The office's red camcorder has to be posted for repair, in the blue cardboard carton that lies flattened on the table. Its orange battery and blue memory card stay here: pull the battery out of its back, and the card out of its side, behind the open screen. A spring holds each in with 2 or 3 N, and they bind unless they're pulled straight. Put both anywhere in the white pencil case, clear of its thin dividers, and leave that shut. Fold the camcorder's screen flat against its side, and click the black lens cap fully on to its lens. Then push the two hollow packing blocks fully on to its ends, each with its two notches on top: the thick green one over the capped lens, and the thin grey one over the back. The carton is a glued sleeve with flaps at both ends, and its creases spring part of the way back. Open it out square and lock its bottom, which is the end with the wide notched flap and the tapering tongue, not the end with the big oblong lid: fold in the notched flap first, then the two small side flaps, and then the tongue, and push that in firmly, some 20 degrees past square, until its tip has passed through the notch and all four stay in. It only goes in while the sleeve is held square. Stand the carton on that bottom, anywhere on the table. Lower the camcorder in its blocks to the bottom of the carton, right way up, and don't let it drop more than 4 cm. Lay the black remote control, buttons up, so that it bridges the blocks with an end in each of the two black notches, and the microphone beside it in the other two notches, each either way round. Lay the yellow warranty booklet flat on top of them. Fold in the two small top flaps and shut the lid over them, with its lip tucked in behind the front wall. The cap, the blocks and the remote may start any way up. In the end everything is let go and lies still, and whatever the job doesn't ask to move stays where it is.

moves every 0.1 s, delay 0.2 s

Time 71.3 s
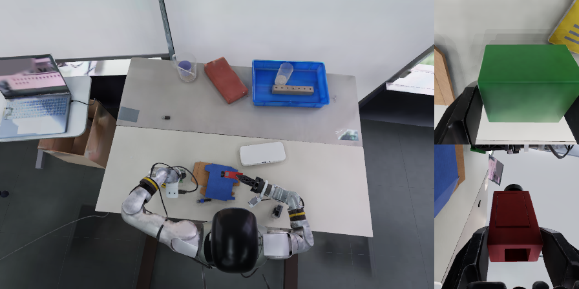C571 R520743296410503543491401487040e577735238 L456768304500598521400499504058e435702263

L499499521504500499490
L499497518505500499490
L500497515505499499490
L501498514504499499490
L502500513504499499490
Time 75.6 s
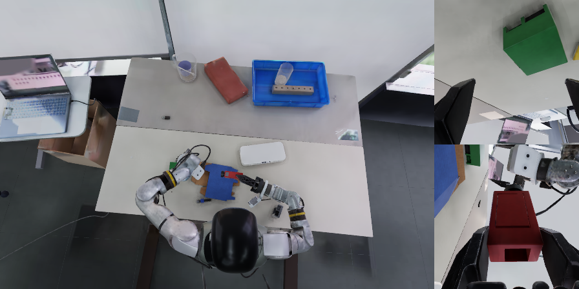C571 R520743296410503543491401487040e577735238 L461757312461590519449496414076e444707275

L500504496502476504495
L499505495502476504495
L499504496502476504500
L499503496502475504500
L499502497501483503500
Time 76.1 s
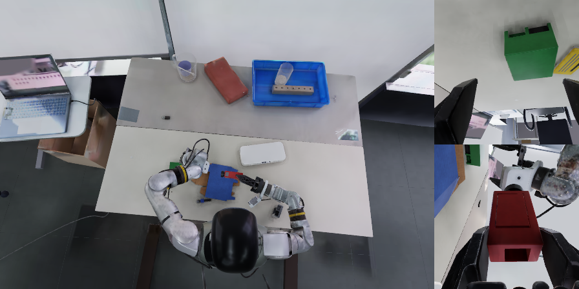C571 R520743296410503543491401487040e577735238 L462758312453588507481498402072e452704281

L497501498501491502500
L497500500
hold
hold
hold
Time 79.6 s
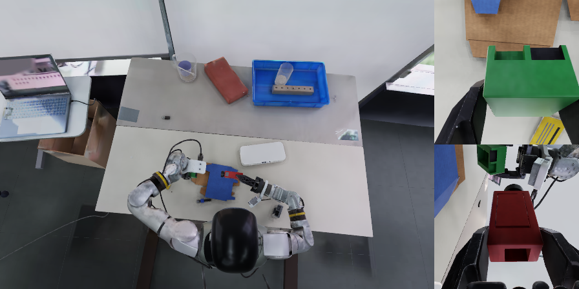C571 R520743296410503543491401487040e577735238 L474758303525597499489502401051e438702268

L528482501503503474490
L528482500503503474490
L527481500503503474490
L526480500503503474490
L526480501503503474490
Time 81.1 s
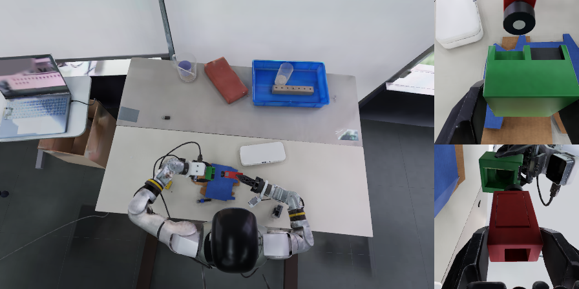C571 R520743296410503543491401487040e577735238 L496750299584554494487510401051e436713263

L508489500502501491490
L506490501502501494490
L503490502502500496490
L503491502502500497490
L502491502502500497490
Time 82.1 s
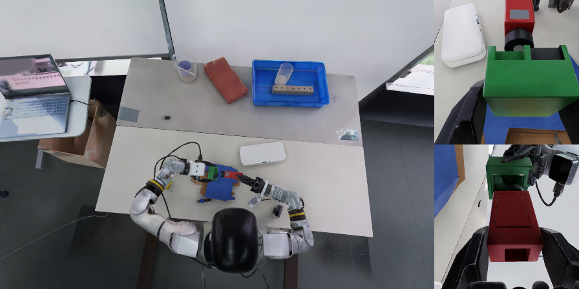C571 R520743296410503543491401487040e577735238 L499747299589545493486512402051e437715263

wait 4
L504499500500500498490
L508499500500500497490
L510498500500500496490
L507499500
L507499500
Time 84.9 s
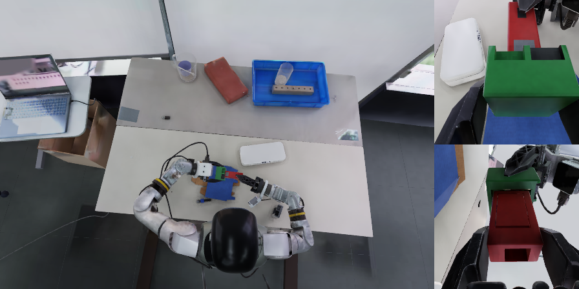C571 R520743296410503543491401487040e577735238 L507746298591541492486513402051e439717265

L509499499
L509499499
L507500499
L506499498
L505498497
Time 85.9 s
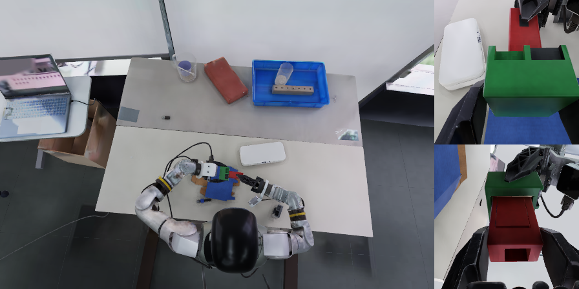C571 R520744297410504544490401487040e577735238 L510746298591542494487512402051e440717266

R499498500 L504498497
L504498497
R499498500 L503498498
R499499500 L503498498
R499499500 L503498498
R499498500 L503498498
R499499500 L502499498
R500499500 L500500499500500500490
R500499500500500501517
R500500500500500500517
R500500500500500500515
R502504501 L498501503
R502505501 L498501503
R502504501 L498501502
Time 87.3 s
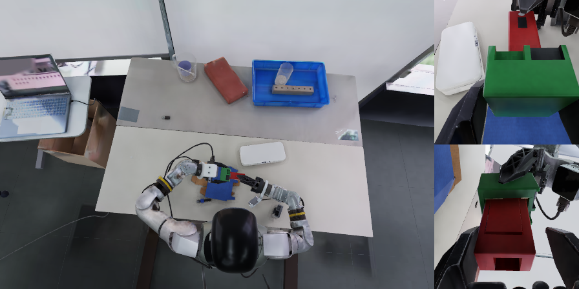C571 R520742296410501543492401486056e577735238 L511746297591541492486513402051e440718266

R501503501 L498500501
R515503495498502499500
R528503488497502500500
R537500484496502500500
R530498486491504502500
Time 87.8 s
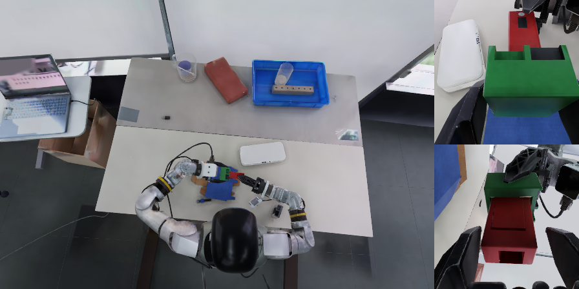C571 R524745294410505544490401490056e578733235 L511746298591542493487512402051e440718266

R525500487485507503500
R521500488481509504506
R520500488481509503506
R519500489481509504505
R519501489481509504500
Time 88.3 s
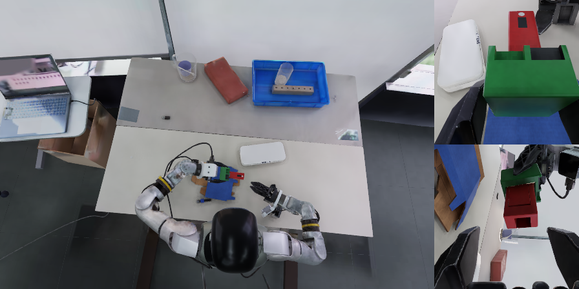C571 R535747287415513551492401513061e583725226 L511746298591542493487513402051e440718266

R519501490480510503500
R519502490480510503500
R519501490480510503500
R520502490481510503500
R520502489481510503505
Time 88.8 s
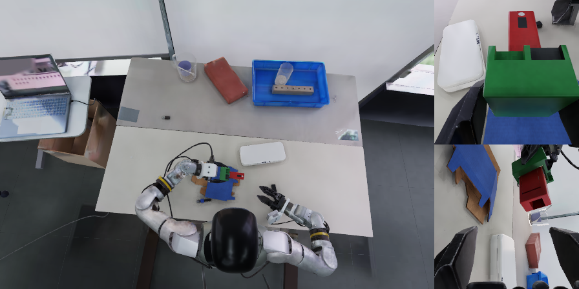C571 R543749281421527555500410544062e587716220 L511746298591541493487513402051e440718266

R519502490481510503505
R520503490480510503500
R521503490480510503500
R521504489480510503500
R521504489480510503500
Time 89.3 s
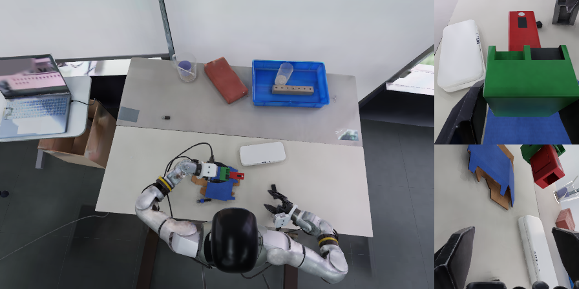C571 R551751275427541555511428569067e589705219 L511746298591541493487512402051e440718266

R521504489480510502500
R521504489480510502500
R521504489480510502500
R521504489481510502500
R521504489481510502500
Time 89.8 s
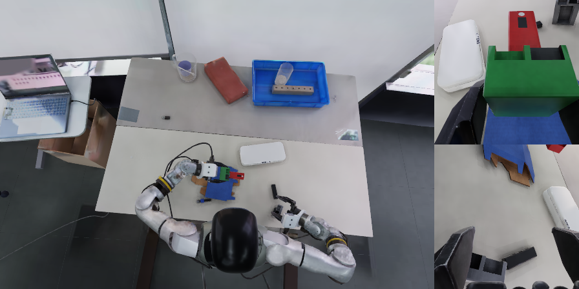C571 R559754268432555548524454586067e589695222 L511746298591541493487512402051e440718266

R521504488481511502500
R521504490482510502500
R519503492485509501500
R516503493488507501500
R511502494492505500500
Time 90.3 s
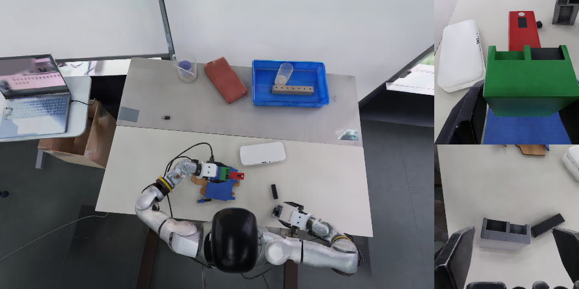C571 R566756263435565540537481591067e589689228 L511746298591541493487512402051e440718266

R510502496494504500500
R510503493493503499500
R512504493492504499500
R511503492491504499500
R512504493492504499500
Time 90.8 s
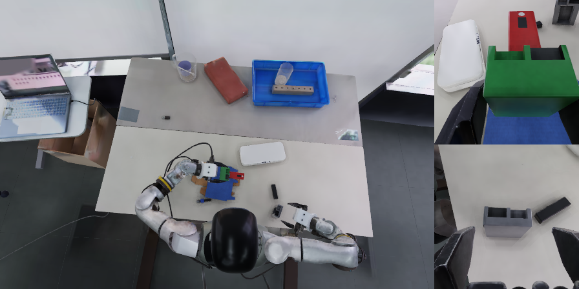C571 R569756260435568535542493591067e589688231 L511746298591541493487512402051e440718266

R510503494494504499500
R508502495496502499500
R507502495497502499500
R506502496
R506502495
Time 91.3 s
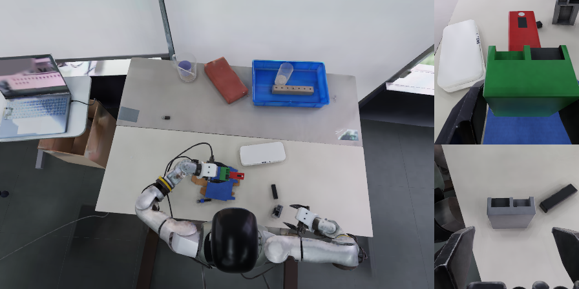C571 R570757260436570532544500590067e589688231 L511746298591541493487512402051e440718266

R505501495
R504501496
R502501498
R501501498
R500501498
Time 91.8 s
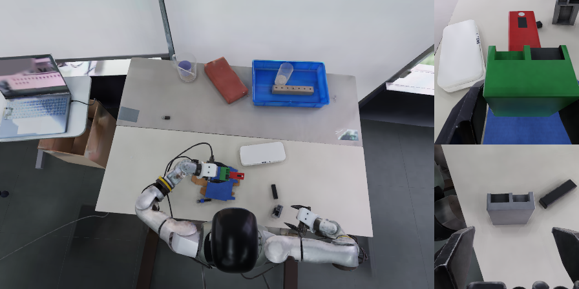C571 R572757259437571532545501589067e589688231 L511746298591541493487512402051e440718266

hold
hold
hold
R500500500e500500497
R502500499500500499500e500501489
R503501496500499498500e500503477
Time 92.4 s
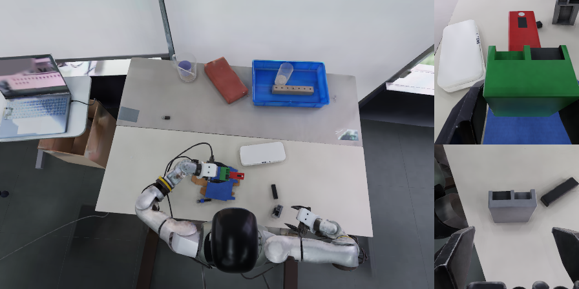C571 R572757259437571531545501589067e589688228 L511746298591541493487512402051e440718266

R502504494499498497500e498508468
R499505497499498497500e497516463
R496507499498498498500e495524463
R493508502498498500500e493531468
R491507506498497501500e492534477
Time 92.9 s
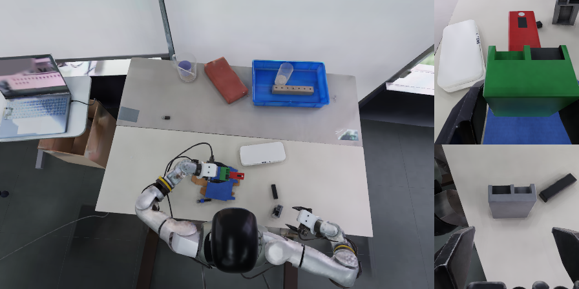C571 R573758258439572533546498589067e587693217 L511746298591541493487512402051e440718266

R492506505498498501500e492530484
R495502505e495520492
R498500503e498508497
R500498503
R500497503
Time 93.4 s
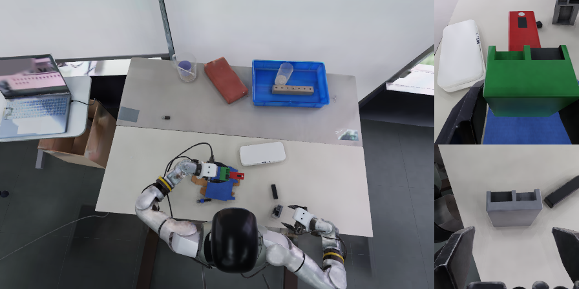C571 R569761259437571531546502589067e584705208 L511746298591541493487512402051e440718266

R500496504
R500496504
R501497503
R501498502
hold
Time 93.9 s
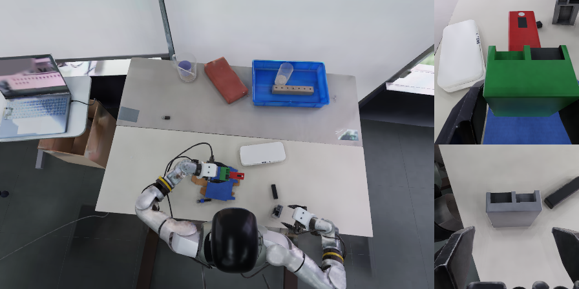C571 R570761260437571531545501589067e584705208 L511746298591541493487512402051e440718266

hold
hold
R494505503
R488511505500499500500
R484516504
R484518502
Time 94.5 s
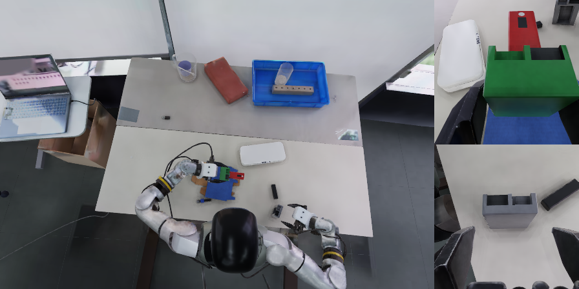C571 R568761262437571532545499589067e584706209 L511746298591541493487512402051e440718266

R485518502
R485518502
R489513499
R494508497
R497503497499499500460
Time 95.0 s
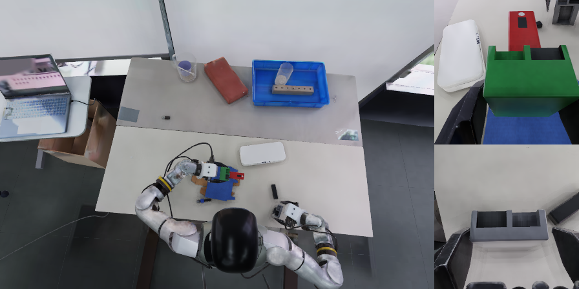C571 R563768264437571531544499590067e585710211 L511746298591541493487512402051e440718266

R498502498499499501460
R498502498499500501460
R498502498499500500460
R498502498499500500460
R499502498499500500460
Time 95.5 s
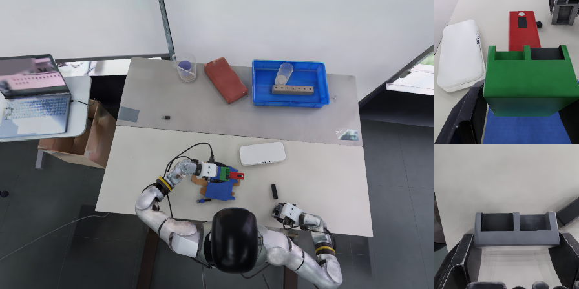C571 R562768264437571531544500590052e585710212 L511746298591541493487512402051e440718266

R498485510500497499490
R495469523501495498490
R493465537503494498490
R491471543505494499490
R492479542504494498490
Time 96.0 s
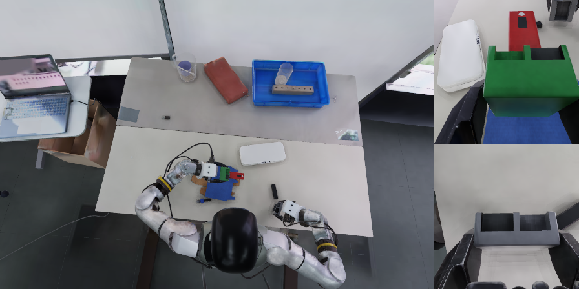C571 R561762270437573527539499592052e587708216 L511746298591541493487512402051e440718266

R494488526501496499490
R491489522501496498490
R484486524502495498490
R479481531503493497490
R485488519501495499490
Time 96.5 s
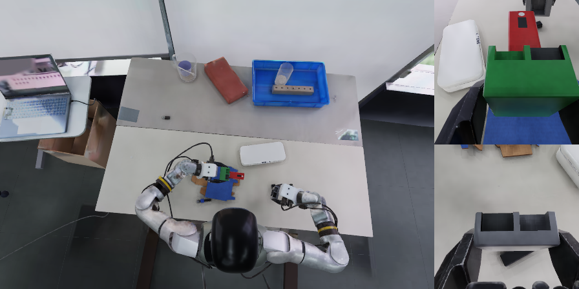C571 R557755284438574525530493595052e590706227 L511746298591541493487512402051e440718266

R481490511500496498490
R473488508501495498490
R465483512503493497490
R474488507502495498490
R479492505501497498490
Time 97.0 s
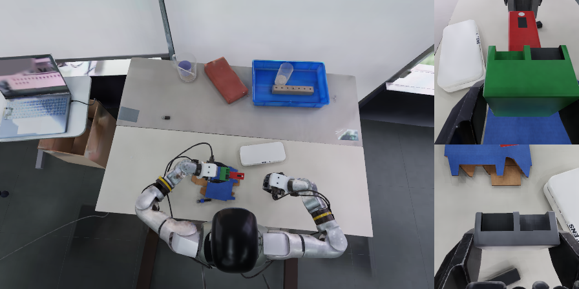C571 R546749292438575522521490597052e591707237 L511746298591541493487512402051e440718266

R482492505501497498490
R481489507503497499490
R485492505502498499490
R488493505502498499490
R490492506503498499490
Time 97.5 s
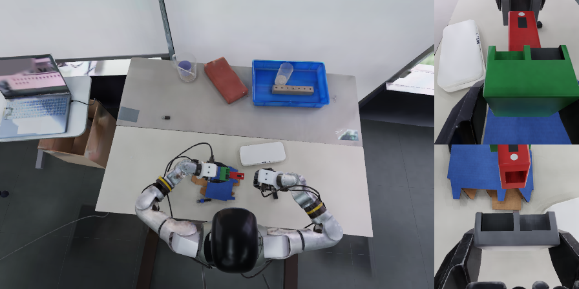C571 R538746293438576518517490598052e590709245 L511746298591541493487512402051e440718266

R492492506503498499490
R492492505503498499490
R492492506503499499490
R492492506503499499490
R495493506504499499490
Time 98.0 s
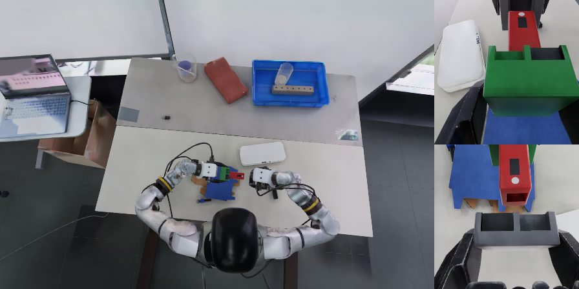C571 R534745294438577517514490599052e588710248 L511746298591541493487512402051e440718266

R497494505504499499490
R499494505504500500490
R499493506504500500490
R499493506504500500490
R499493505503499500490
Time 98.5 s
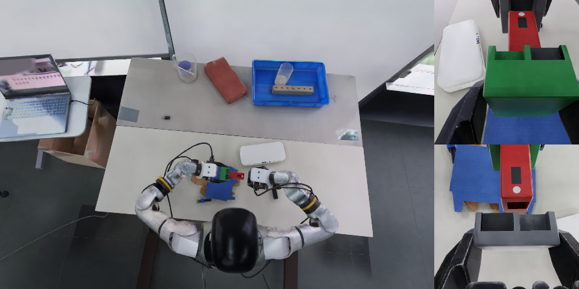C571 R533745294439578516513490599052e588710250 L511746298591541493487512402051e440718266

R500494504
R500496503
R500497503
R500498502
hold
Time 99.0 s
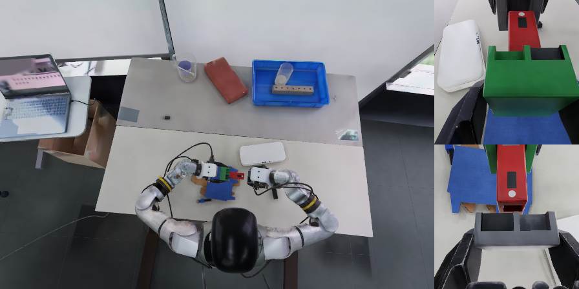C571 R532744295439577518513487598052e588710250 L511746298591541493487512402051e440718266

hold
hold
R498502500501500502490
R496504500501500503490
R494506500501500504490
R494506500501500504490
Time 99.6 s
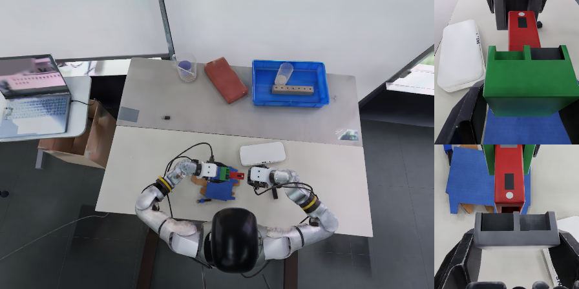C571 R532744296438576518513487598052e588711250 L511746298591541493487512402051e440718266

R494507499501499504490
R496506499
R498504499
R500503498
R500502497
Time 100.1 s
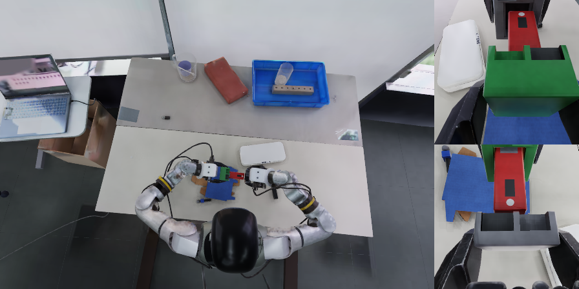C571 R530745296434572520513485598052e587713250 L511746298591541493487512402051e440718266

R500503497
R500502498
R500502498
R500501498
hold
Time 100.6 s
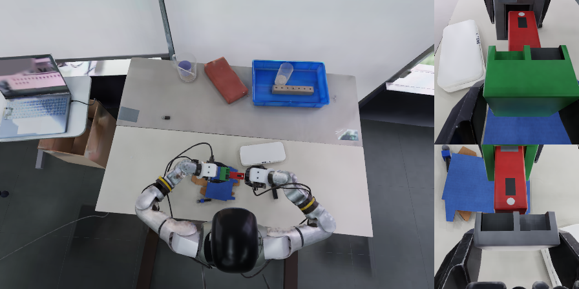C571 R530746296434573520513485598052e587713249 L511746298591541493487512402051e440718266

hold
hold
hold
R496500500
R492500500
R489500501
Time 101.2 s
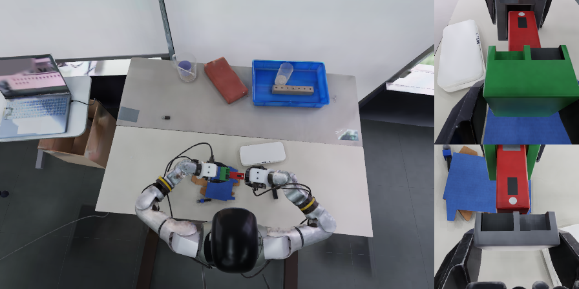C571 R530746296434573519513485598052e587713250 L511746298591541493487512402051e440718266

R489500501
R491500501
R491500501
R491500501
R491500501
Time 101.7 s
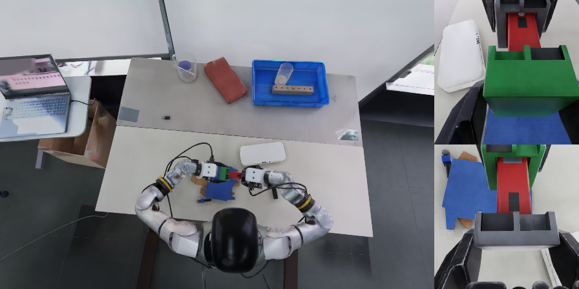C571 R526746296434573519513486598052e586715252 L511746298591541493487512402051e440718266

R494500501
R495499500
R496499500
R496498500 L502499500
R496498500 L502499500
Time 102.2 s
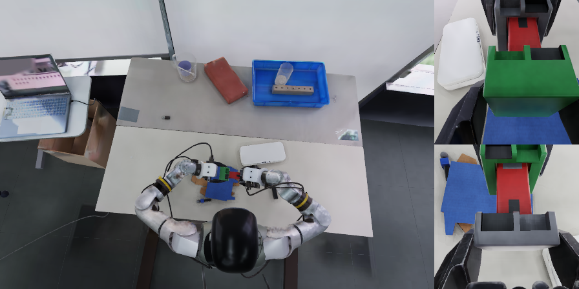C571 R524746296435573519514486598052e585715254 L510746298590542493487512402051e440717266

R496498500 L502499500
R497498500 L502499499
R497498500 L502498499
R497498500 L502498499
R498498500 L502498499
R498498499 L502498499
R498498499 L502498499
R498498500 L502499499
R498498500 L501499499
R498498499 L501498500
R498498500
R498498500 L501499499
R499499500 L501499499
L501498500
R499499500500500500516 L501498499
R499500500500500500516 L501499499
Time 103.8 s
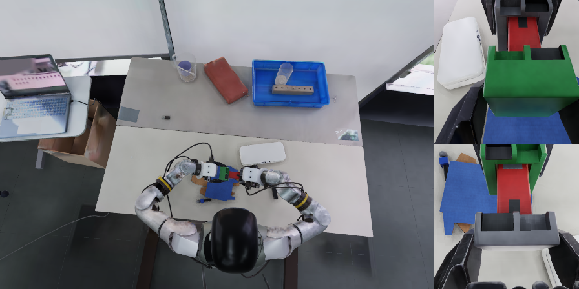C571 R524746297435574519513486598052e585716254 L510747298590542494487512402051e440718266

R500500499500500500514
R507505501499502498500 L496503504
R506504501499502498500 L496504504
R504502502 L497503502
R503501501 L498502501
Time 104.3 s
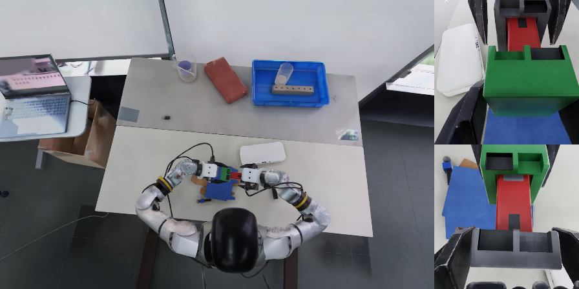C571 R523746296433572519512485598066e585716254 L511746298591541493486513402051e440718266

R508495500
R514489498
R517484496
R515482495
R513482496 L486504505499495500490
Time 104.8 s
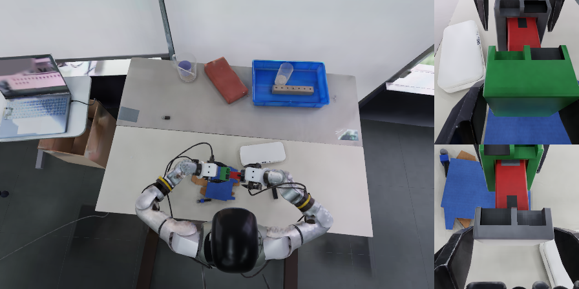C571 R528744296436574520513486598066e586713252 L511746298591541493487512402051e440718266

R511483496500500502500 L472508511498489500490
R509487497 L470507512498487499490
R504506500497501499500 L471504514499486497490
R500524502495502498500 L469504515499485497490
R499531502494502496500 L470504514499486497490
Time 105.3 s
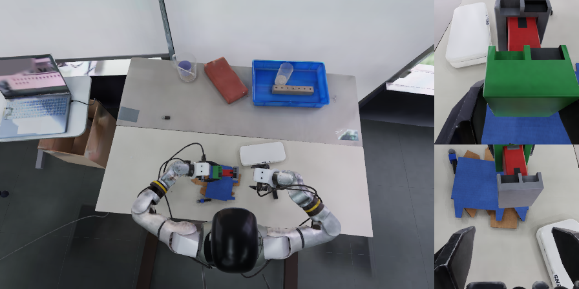C571 R533739294435574519514486598066e588710248 L502750301591542504499509400051e437717262

R500535502493503495500 L469504515499486498490
R500537502493503495500 L467505516499485497490
R500534502494503496500 L468505515498486498490
R500535502494503495500 L467505515498485498490
R500537502494503495500 L465505515498484498490
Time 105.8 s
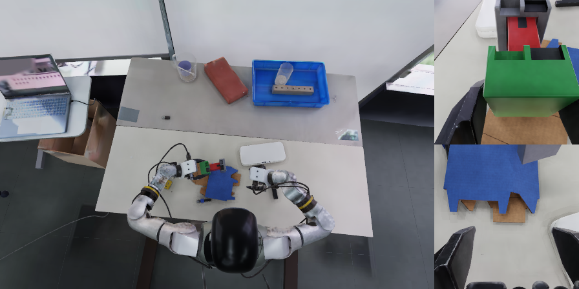C571 R532753295440578514517495598066e586715251 L488754307588541522521505402051e434717257

R499533502494502495500 L467506513499486499490
R500520501496501497500 L466506514499485499490
R500508500 L464506515499484499490
R500502499 L467507513498486499490
R498500499 L465507513498486499490
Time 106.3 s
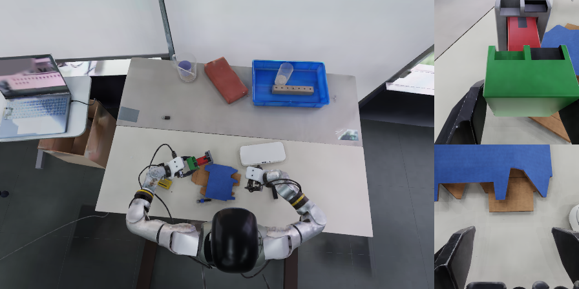C571 R533764296444582510521501598066e583720253 L474757313582542538542502409051e434717255

R498500499 L464508513498485499490
R498500499 L465507513498485499490
R498500499 L473512510498488500490
L480515506498492501490
L485516505498494502490
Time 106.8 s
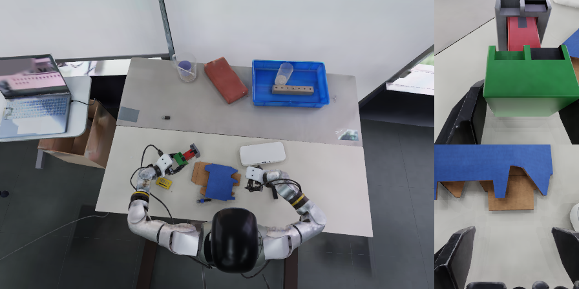C571 R533765296444582510520502598066e583720253 L462761319574543553559498419051e435720255

L489511503499496502490
L493511501498498503490
L496510499498500503490
L498511499498500503490
L498510499
